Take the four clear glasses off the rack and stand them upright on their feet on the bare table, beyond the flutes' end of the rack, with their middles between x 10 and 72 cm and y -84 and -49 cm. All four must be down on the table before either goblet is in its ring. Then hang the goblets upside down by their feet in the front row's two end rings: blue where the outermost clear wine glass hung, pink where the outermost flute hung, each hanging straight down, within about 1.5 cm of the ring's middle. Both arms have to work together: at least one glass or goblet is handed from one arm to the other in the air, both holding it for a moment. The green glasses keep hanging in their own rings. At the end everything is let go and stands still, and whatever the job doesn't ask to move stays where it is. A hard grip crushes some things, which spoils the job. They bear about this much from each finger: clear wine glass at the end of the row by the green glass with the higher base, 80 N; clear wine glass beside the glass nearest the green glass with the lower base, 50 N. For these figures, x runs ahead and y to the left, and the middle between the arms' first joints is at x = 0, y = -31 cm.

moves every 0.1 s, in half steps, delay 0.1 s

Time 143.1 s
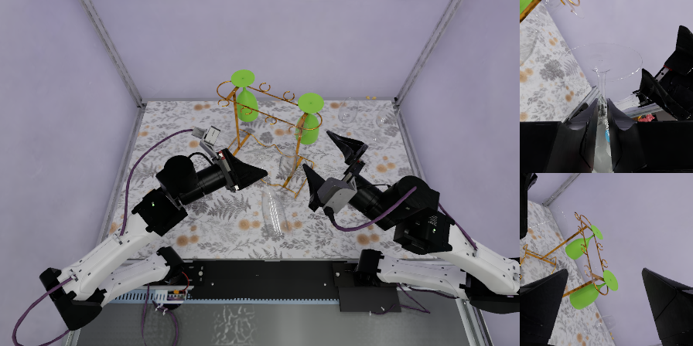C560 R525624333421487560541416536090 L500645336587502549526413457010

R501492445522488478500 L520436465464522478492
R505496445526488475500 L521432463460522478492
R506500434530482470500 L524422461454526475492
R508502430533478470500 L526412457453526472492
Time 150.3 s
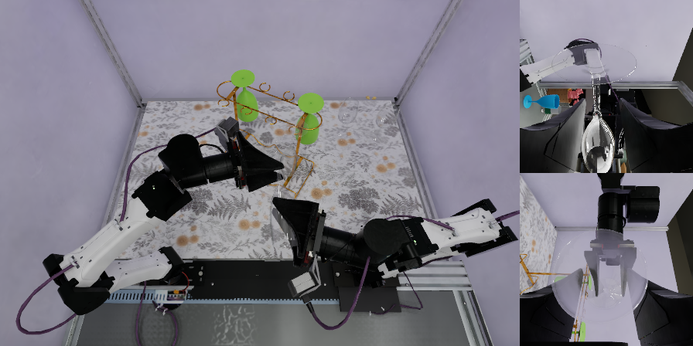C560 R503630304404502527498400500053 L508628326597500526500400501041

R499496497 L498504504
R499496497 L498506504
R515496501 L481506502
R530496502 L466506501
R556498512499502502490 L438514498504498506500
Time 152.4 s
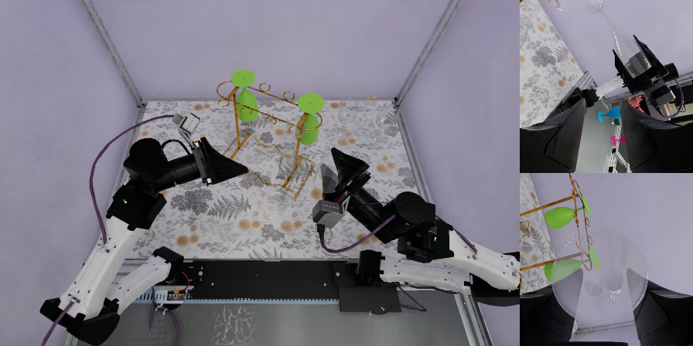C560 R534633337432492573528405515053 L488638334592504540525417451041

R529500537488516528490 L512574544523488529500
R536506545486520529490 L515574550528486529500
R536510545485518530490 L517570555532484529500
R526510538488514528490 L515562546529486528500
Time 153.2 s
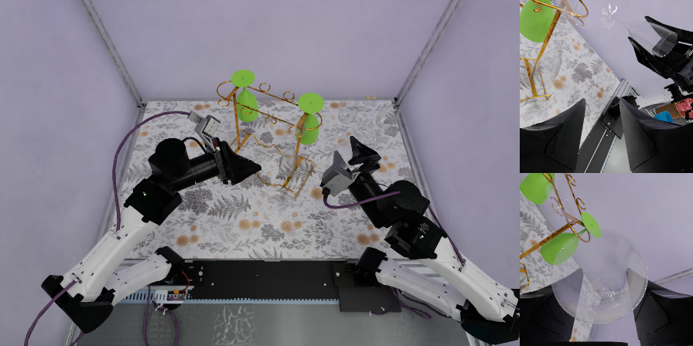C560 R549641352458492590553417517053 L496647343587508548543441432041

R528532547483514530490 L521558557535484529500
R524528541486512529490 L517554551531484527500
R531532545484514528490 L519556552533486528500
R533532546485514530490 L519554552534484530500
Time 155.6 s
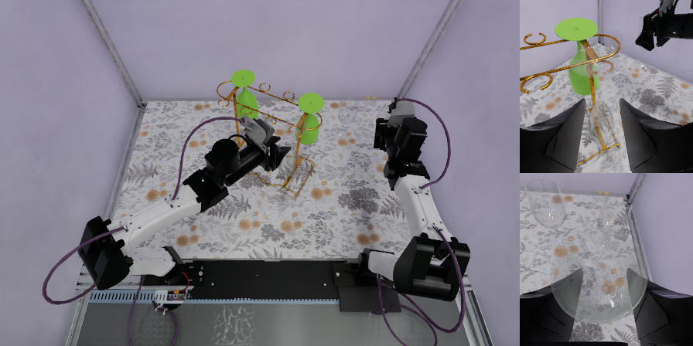C560 R602680393522533592597481483053 L513655364577498564564498423041

R556510544507518526490 L493532505497496510500
R555510543508518524490 L493532505497496510500
R542494537512512517490 L493532505497496510500
R533492532513510513490 L494532504497496510500
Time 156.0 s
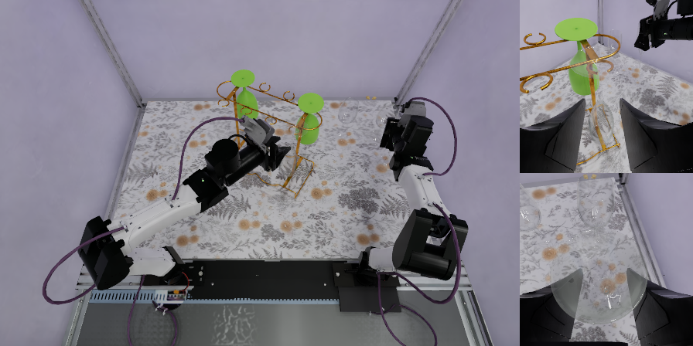C560 R611690396528541587596492473053 L513655364577498564564498423041

R522490527513506509490 L494532504497496510500
R521492526513506506490 L494532504497496510500
R520498523511504505490 L494532504497496510500
R517498520509504504490 L494532504497496510500
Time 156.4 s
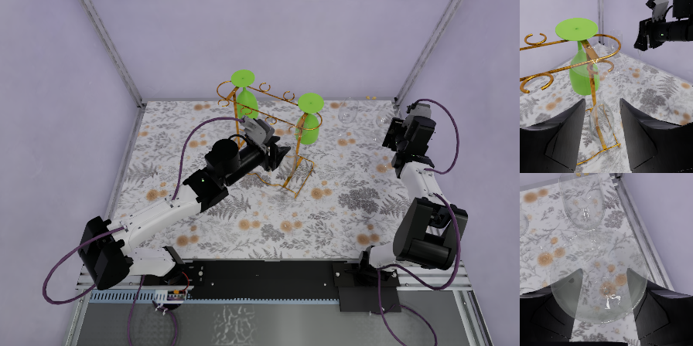C560 R614693398529541586595497469053 L513655364577498564564499423041

R514496516509502504490 L494532504497496510500
R509496513508502502490 L494530504496496509500
R505498512506500501490 L494532504496496509500
R504502509506500501490 L495532502496496509500
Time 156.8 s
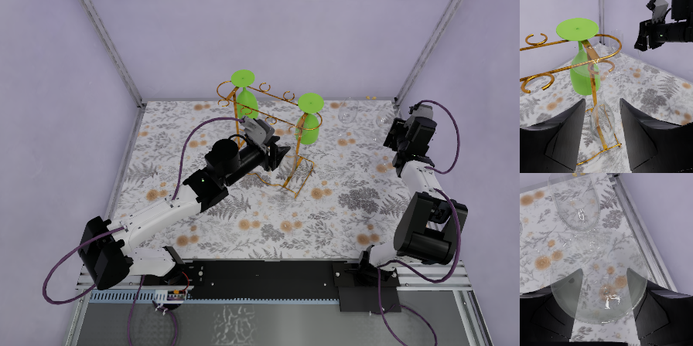C560 R616695399530541586595499468053 L513655365577498564564499423041

R504508506 L496532503496498509500
R502510505 L496532503496498509500
R504502506 L495530502496498507500
R503494508 L496532503496498509500
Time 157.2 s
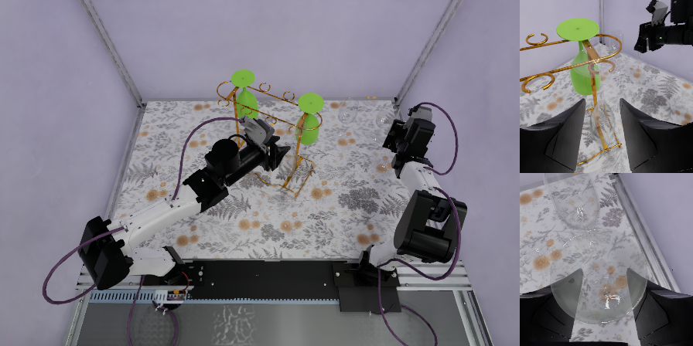C560 R616697399530542586594500467053 L513655365577498564564499423041

R503490508 L496530503496498509500
R504490506 L496532503496498509500
R502492505 L496532503496498509500
R502492505 L496532503496496509500
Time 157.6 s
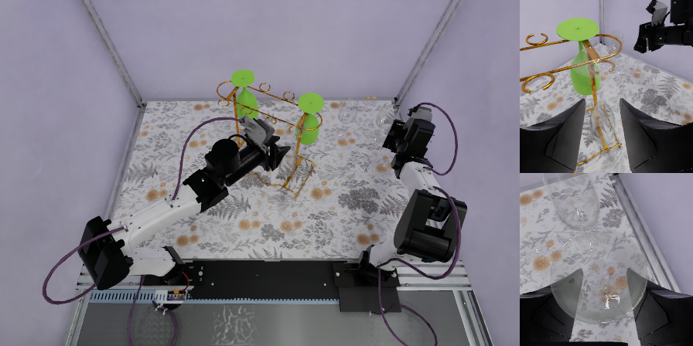C560 R616697399530541586594500467053 L513655365577498564564499423041

R502492505 L496532503496496509500
R502492505 L496532503496498509500
R502492505 L496532503496498509500
R502492505 L496532503496498509500
R502494505 L496532503496498509500
R500496504 L496532503496498509500
L496532503496498509500
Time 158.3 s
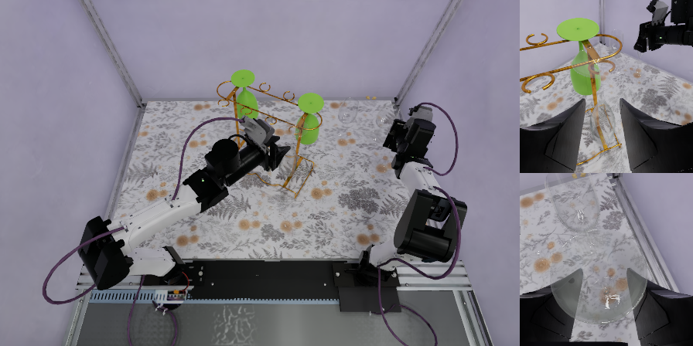C560 R616696400530539587595501468053 L513655365577498564564499423041

L496532503496498509500
L496532503496498509500
L496530503496498507500
L497530501496498507500
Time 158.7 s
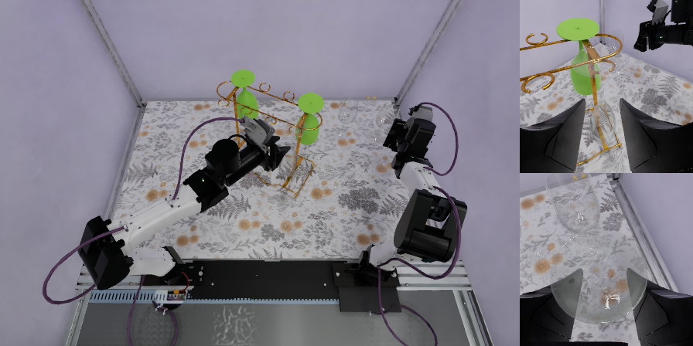C560 R616696400530539587595501468053 L513656365577498564564499423041

L497524501496498507500
L497516501
L496512500
L497510501
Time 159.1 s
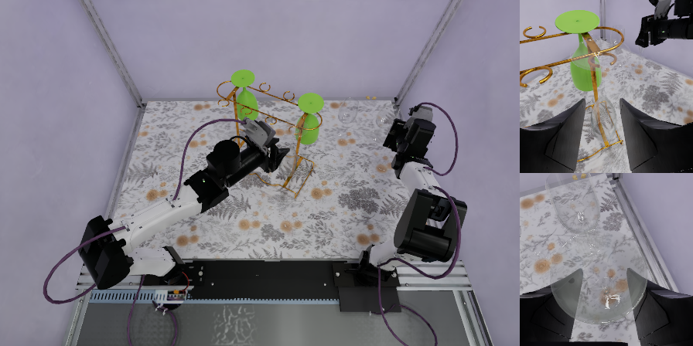C560 R616696400530539587595501468053 L513658365576500565565500424041

L497510501
L497508501
L497508501
L497508501
R500506500 L498508499
R500512500 L498508499
R500514500 L498506499
R500516500 L498506499
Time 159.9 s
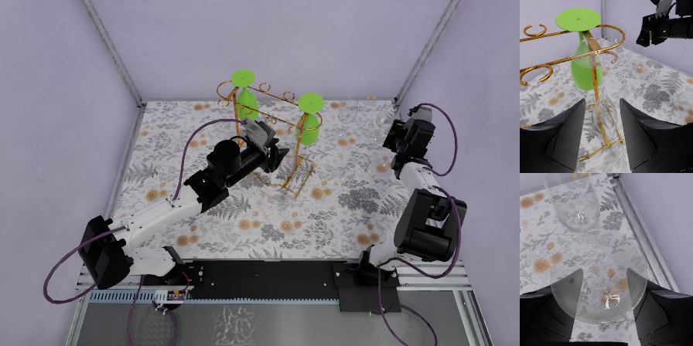C560 R616698400530540587595501468053 L513659365576501565565500424041

R502512501 L498506499
R501510503 L498506499
R501512503 L498504499
R501512503 L498506499
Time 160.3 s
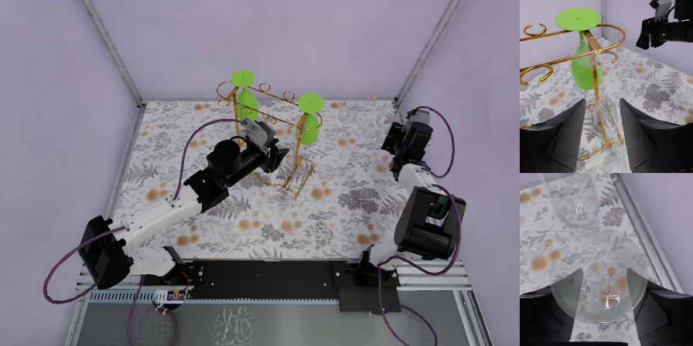C560 R616701400529540587595501468053 L513659365576501565565500424041

R501510503 L498504499
R501512503 L498504499
R500500500 L498504499
R500500500 L498504499
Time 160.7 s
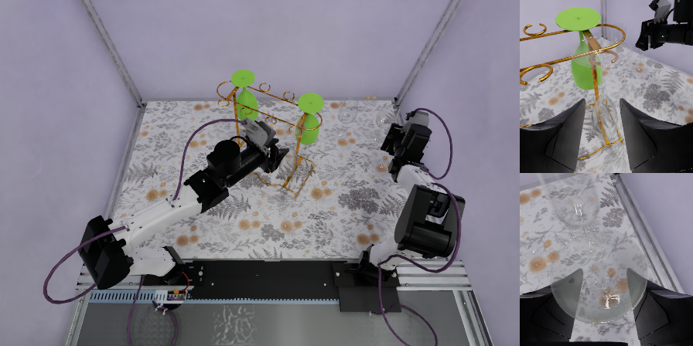C560 R616701400530538588595501468053 L513659365576501565565500424041

L498504499
L498504499
hold
hold
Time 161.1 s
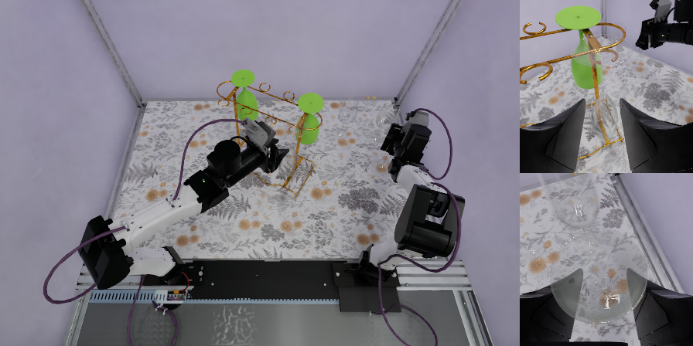C560 R616701400530538588595501468053 L513659365576502565565500424041

hold
R498500499497500501539 L508502506502500496500
R498500499497500501539 L518502513505500494500
R497496487500500500532 L532502525511500487500
R493488479 L543498535515502483500
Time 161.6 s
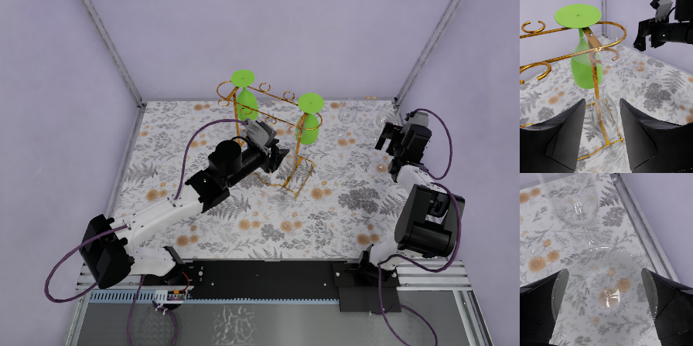C560 R616702400530539587595501468090 L514661366576501565565500424041

R485480454 L541492534518502478500
R478472433 L537480529521502477500
R473466420 L528468521521502477482
R473468420 L521462515518502478482
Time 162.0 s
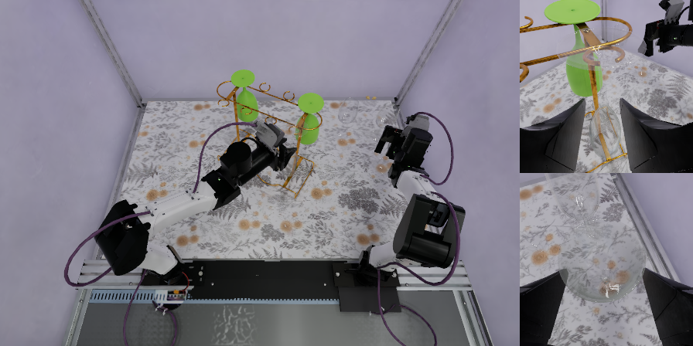C560 R614698393530537588595501468090 L520665372576495565565500424036

R480486441 L513464509516500481487
R484502452492500503500 L507468504512500486477
R486512457492500503500 L504474500508500488478
R488518465489500504500 L503474499507502490487
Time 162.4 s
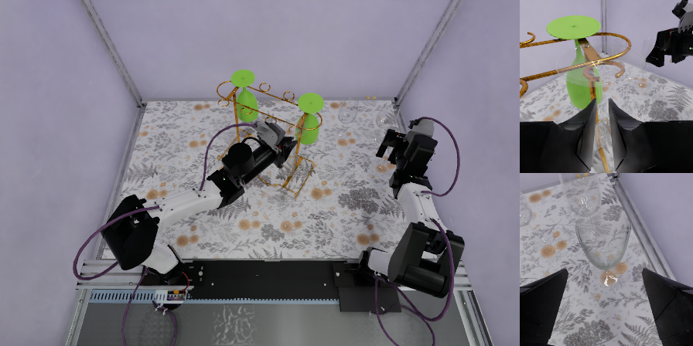C560 R611693386530536589595501468090 L522663373575488565565500424010

R491514473495500502500 L503468499507502490491
R496510487 L501464498507502490491
R498512490 L500458496510502489491
R497510492 L497456492510502489491
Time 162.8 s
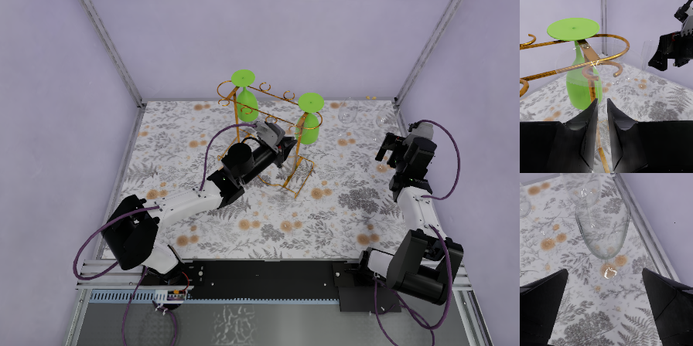C560 R611694384530537588595501468090 L522663373575488565565500424010

R497508492 L496454485511502487491
R497508492 L491452482511502487491
R497508492 L487452478511502487491
R497508492 L487452480510502489491
R497508492 L485452477510502489491
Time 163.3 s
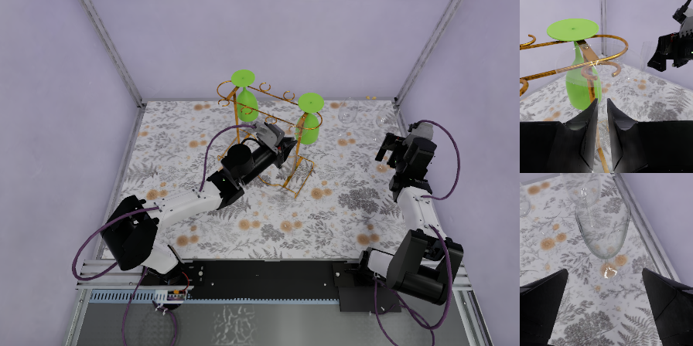C560 R611694384530537588595501468090 L521662372575487564565500424010

R497508492 L485456477510502489491
R497506492 L483460476508502488491
R498504495 L487460480508502488491
L490458484507502490491
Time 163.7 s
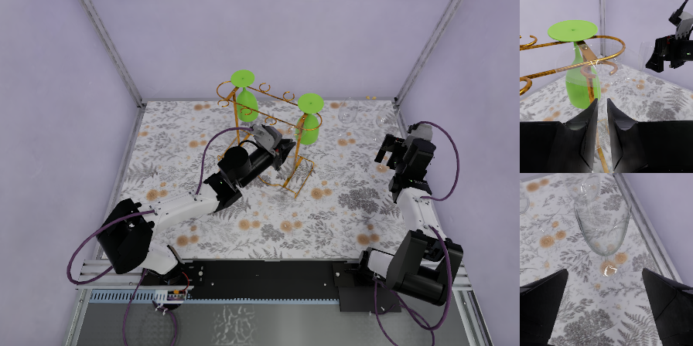C560 R610695383530538588595501468090 L520662369576486564564500424010

L492458489507502490491
L492458489507502490491
L492458489507502490491
L492458489507502490491
L492458489507502490491
L493462492507502490491
